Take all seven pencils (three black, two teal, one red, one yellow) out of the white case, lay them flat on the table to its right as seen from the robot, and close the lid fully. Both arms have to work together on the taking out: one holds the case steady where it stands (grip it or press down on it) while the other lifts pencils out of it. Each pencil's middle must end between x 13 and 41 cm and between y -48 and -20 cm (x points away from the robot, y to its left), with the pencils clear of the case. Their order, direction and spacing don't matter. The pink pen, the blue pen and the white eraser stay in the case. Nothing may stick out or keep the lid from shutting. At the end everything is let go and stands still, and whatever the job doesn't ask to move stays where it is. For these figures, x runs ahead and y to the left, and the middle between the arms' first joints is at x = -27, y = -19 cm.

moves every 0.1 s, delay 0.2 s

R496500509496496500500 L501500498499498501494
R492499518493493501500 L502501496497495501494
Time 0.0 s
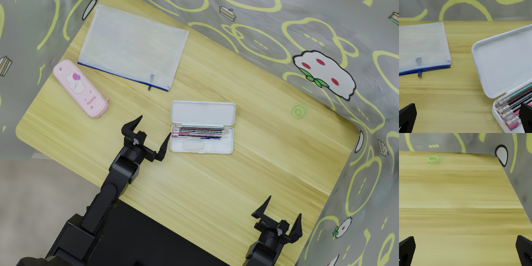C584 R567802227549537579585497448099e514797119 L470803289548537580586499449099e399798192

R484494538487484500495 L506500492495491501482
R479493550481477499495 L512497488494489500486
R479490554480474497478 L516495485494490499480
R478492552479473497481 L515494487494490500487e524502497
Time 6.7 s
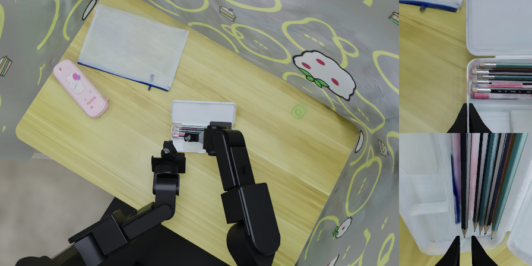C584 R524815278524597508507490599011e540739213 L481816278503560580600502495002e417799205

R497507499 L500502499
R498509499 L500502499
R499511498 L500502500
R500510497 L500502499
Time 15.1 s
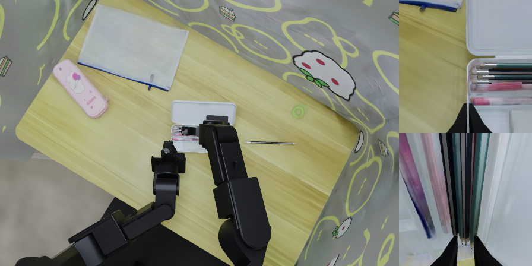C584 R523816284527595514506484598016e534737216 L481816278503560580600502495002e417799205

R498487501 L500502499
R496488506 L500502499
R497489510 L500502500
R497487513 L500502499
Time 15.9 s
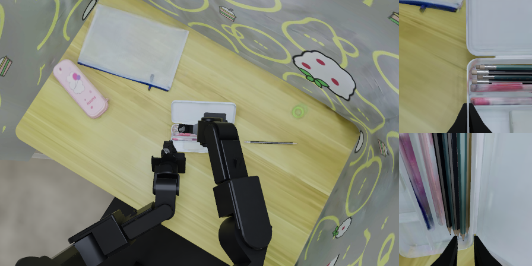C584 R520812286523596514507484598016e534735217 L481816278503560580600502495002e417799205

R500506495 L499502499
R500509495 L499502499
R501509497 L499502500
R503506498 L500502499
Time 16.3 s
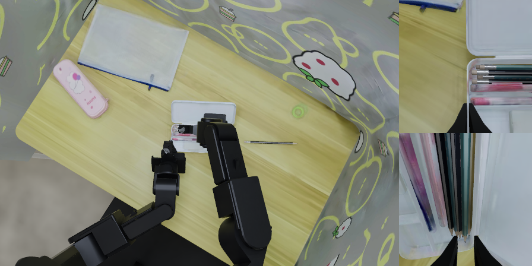C584 R520813285524596514507484599016e534735217 L481816278503560580600502495002e417799205

R502504498 L499502499
R502503498 L500502500
R502503498 L499502499
R502503498 L499502499
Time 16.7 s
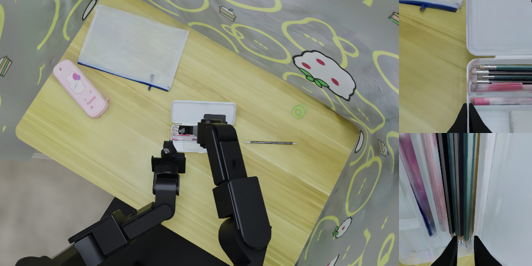C584 R520814285524596514506484598016e534736217 L481816278503560580600502495002e417799205

R502503498 L500502499
R501502498 L500502499
L500502499
Re499496502 L500502499
Re499496502 L500502499
R503498501 L500502499
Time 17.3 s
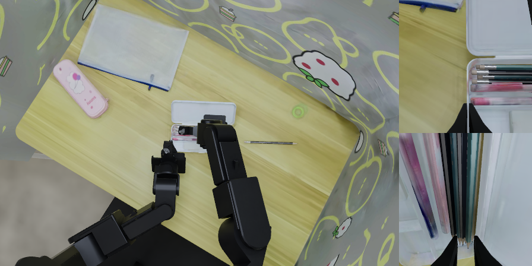C584 R520815285524596514506484599016e534736217 L481816278503560580600502495002e417799205

R503495503 L500502500
R500495503 L500502500
R500496503 L499502499
R500498501 L499502499
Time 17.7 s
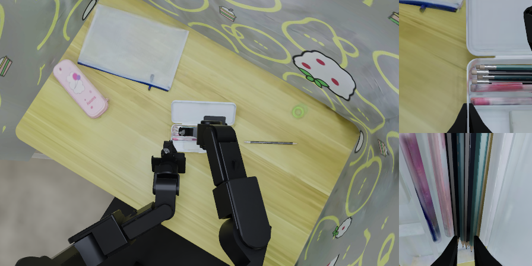C584 R521816284525596513506485599016e534736217 L481816278503560580600502495002e417799205

L500502499
L500502500
L500502499
L499502499
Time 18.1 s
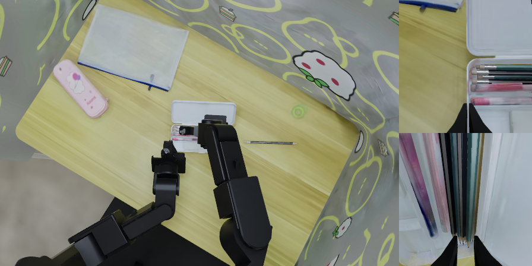C584 R521815285524596514506484599016e534735217 L481816278503560580600502495002e417799205

R500502501 L499502500
R501503503 L500502499
R501504503 L499502499
R500504504 L499502499
R496507502 L500502499
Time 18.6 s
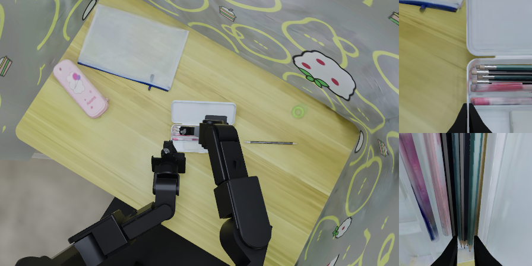C584 R521816284523596513507485599016e534735217 L481816278503560580600502495002e417799205

R495510500 L500502499
R497508500499500499496 L500502500
R498505501 L499502499
R499505499499500499493 L499502499
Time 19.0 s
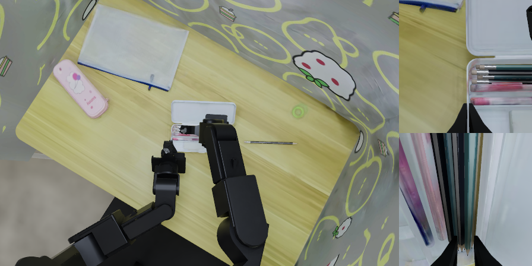C584 R521817286524596514507484598015e532735218 L481816278503560580600502495002e417799205

R498504498499500499495 L499502499
R498504498500500499489 L499502499
R498505498500500499489 L499502499
R496500497499500500490 L499502499
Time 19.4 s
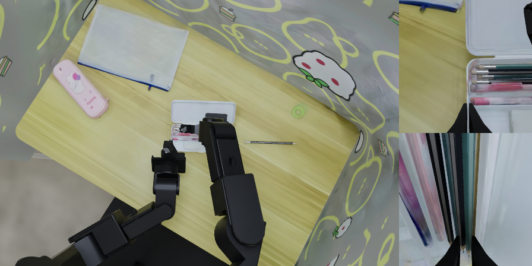C584 R522817286524596514507484599010e530734219 L481816278503560580600502495002e417799205

R495494496 L499502499
R494487498 L499502499
R496482500 L499502499
R497483502 L499502499
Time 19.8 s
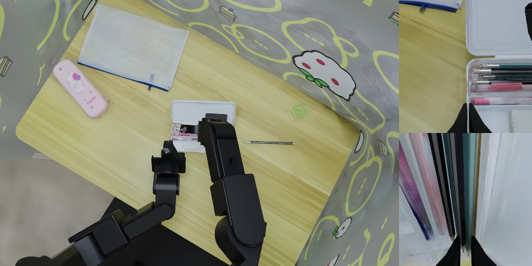C584 R522816285527596512507485599010e531734219 L481816278503560580600502495002e417799205

R498483504 L499502499
R498488504 L499502499
R499494503 L499502499
R500496502 L499502499
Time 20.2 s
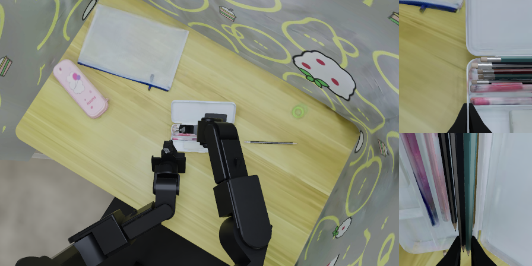C584 R521811285526596512507486599010e534734218 L481816278503560580600502495002e417799205

R500496502 L499502499
R500497502 L499502499
R500497502 L499502499
R500497501 L499502499
R500497501 L499502499
L499502499
L499502499
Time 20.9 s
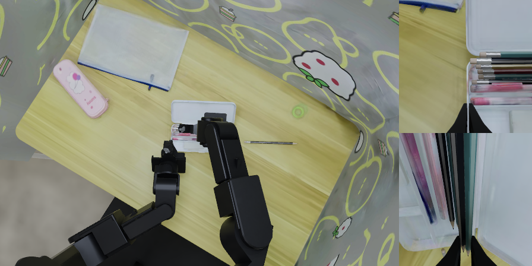C584 R521810285525596513507485599010e535733217 L481816278503560580600502495001e417799205

L499502499
L499502499
R509498494500498501491 L499502499
R519496488500497501491 L499502499
R544494481499498500491 L499502499
R559493477499498500491 L499502499
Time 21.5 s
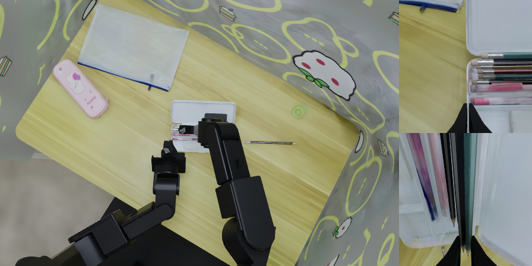C584 R523809284525596513505485599010e538733216 L481816278503560580600502495001e417799205

R568492480 L499502499
R571494482499500498491 L499502499
R568503482497501498491 L499502499
R569509483497502497491 L499502499
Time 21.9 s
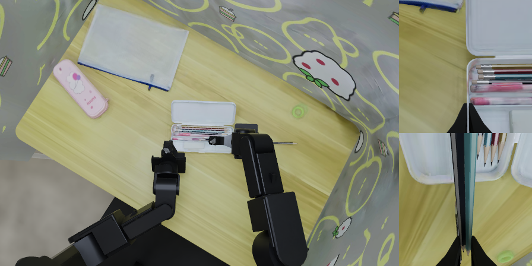C584 R546807276522597513504486599010e554731207 L481816278503560580600502495001e417799205

R560518484496504497491 L499502499
R556524484495505497491 L499502499
R535523488495503497491 L499502499
R521517493496502496491 L499502499
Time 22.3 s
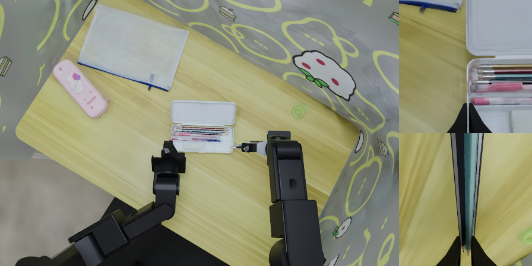C584 R568811270521597510504489599010e559725204 L481816278503560580600502495001e417799205

R504514499 L499502499
R500513499 L499502499
R501511496498500499514 L499502499
R500510495498500499508 L499502499
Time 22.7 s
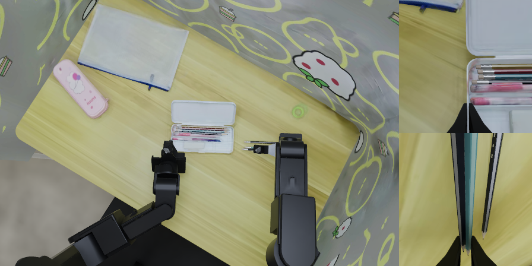C584 R576815269523597507506492599010e556725207 L481816278503560580600502495001e417799205

R499507496499500499506 L499502499
R498507497 L499502499
R498508496 L499502499
R497508497 L499502499
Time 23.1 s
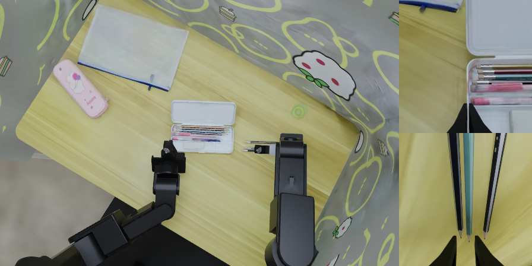C584 R577816268525597506506492599017e555726207 L481816278503560580600502495001e417799205

R498507497 L499502499
R498503499 L499502499
L499502499
L499502499
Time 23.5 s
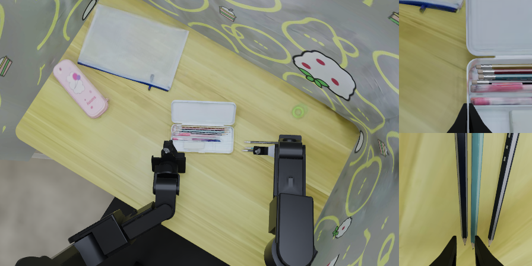C584 R576818267524597506506493600017e555727207 L481816278503560580600502495002e417799205

L499502499
L499502499
L499502499
L499502499
R492493502 L499502499
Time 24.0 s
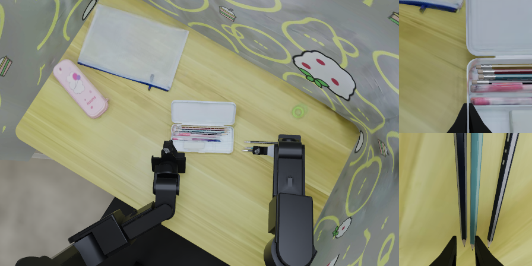C584 R576818268524597506506493600017e555727207 L481816278503560580600502495002e417799205

R483485505 L499502499
R456477514503499503494 L499502499
R440470521504499502494 L499502499
R427473525505498503493 L499502499
R422482524504497503500 L499502499
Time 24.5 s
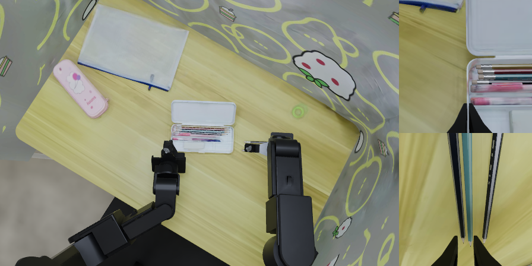C584 R567812269527596504509493599013e555727207 L481816278503560580600502495002e417799205

R415495522503496504491 L499502499
R419500520503497503493 L499502499
R435510516502499502500 L499502499
R450519513 L499502499
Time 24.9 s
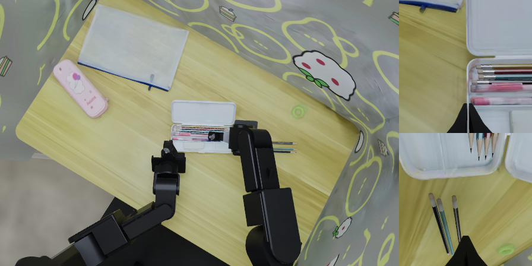C584 R539805279527596509508488599000e548731211 L481816278503560580600502495002e417799205

R477523505500501500500 L499502499
R495521499 L499502499
R507513496 L499502499
R507505497 L499502499
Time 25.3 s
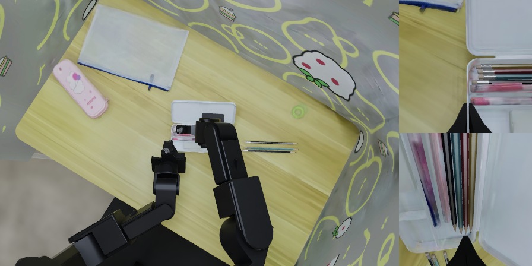C584 R519811285523596513506485599000e535735217 L481816278503560580600502495002e417799205

R504501499 L499502499
R504501499 L499502499
R504501499 L499502499
R503501500 L499502499
R503501500 L499502499
R503500500 L499502499
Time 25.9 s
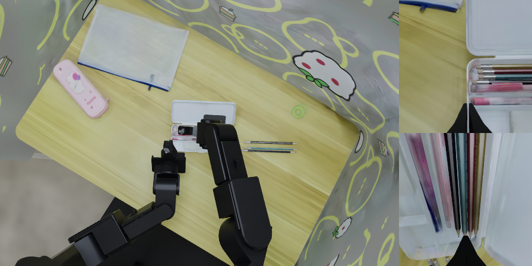C584 R520813284524596512507486599000e534736217 L481816278503560580600502495002e417799205

L499502499
L499502499
R503502501 L499502499
R505504502 L499502499
R507508500 L499502499
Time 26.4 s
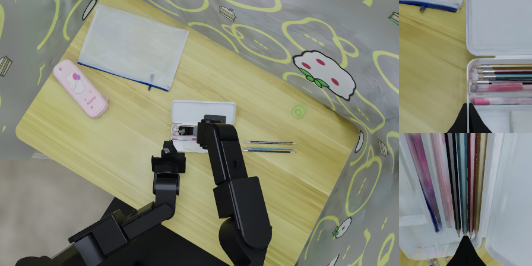C584 R520814284524596512507486599000e534736217 L481816278503560580600502495002e417799205

R504510499 L499502499
R500509499 L499502499
R497510499 L499502499
R495508499 L499502499
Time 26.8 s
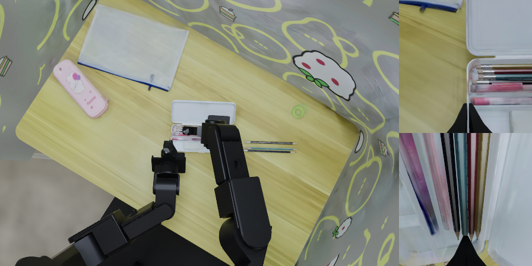C584 R524816284525596512508486599000e534736217 L481816278503560580600502495002e417799205

R494505498 L499502499
R495505496 L499502499
R495505495 L499502499
R495505493 L499502499
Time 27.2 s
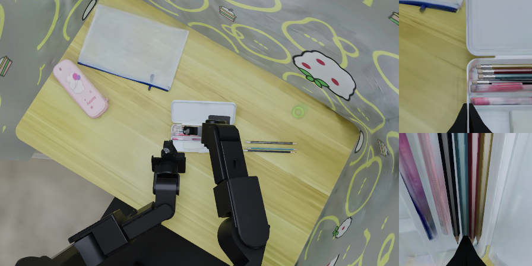C584 R524818284526596512508485599000e533736217 L481816278503560580600502495002e417799205

R495505491 L499502499
R497505489 L500502499
R497505489 L499502499
R497498492 L499502499
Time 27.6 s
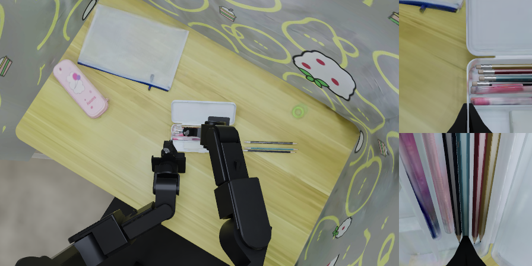C584 R524817283527595512507485599000e535737216 L481816278503560580600502495002e417799205

R496490494 L499502499
R496487499500499502518 L499502499
R495488502501499502518 L499502499
R496490506501499502514 L499502499
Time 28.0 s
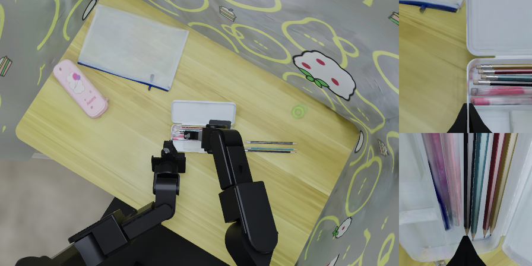C584 R525816280527596511508487599001e538738214 L481816278503560580600502495002e417799205

R497490511 L499502499
R501490510 L499502499
R500495505 L499502499
R497502499 L499502499
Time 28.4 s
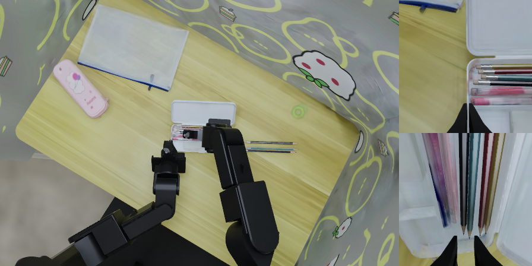C584 R524814282524596512508486599016e539737214 L481816278503560580600502495002e417799205

R497505497 L499502499
R497506497 L499502499
R497508497 L499502499
R497508498 L499502499
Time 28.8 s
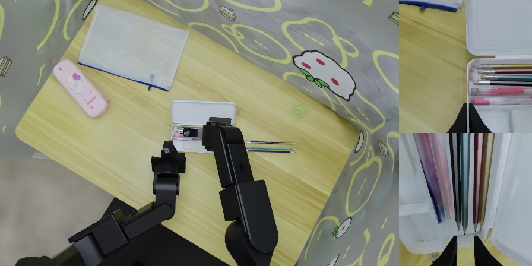C584 R524814282525596512508486599016e538737215 L481816278503560580600502495002e417799205

R497506498 L499502499
R497504498 L499502499
R498502498 L499502499
R498501499 L499502499
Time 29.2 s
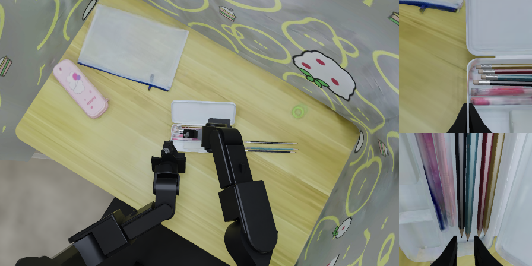C584 R524816282525596512507486599016e538738214 L481816278503560580600502495002e417799205

R497501499e498497502 L499502499
R497502499 L499502499
L499502499
R501497502 L499502499
R499497502 L499502499
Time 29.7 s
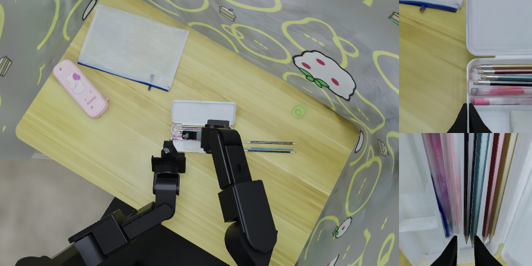C584 R523817281524596511507487599016e538738215 L481816278503560580600502495002e417799205

R499498502 L499502499
R500497502 L499502499
R501498501 L499502499
L499502499
L499502499
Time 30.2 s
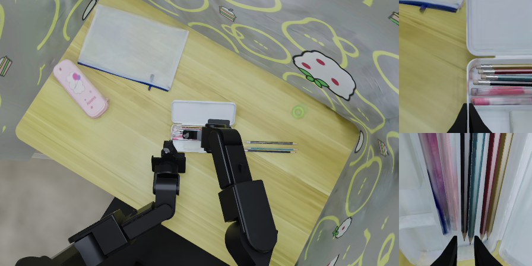C584 R523816281525596512507486599016e538737215 L481816278503560580600502495002e417799205

L499502499
R499504501 L499502499
R499507502 L499502499
R501509501 L499502499
R500510500 L499502499
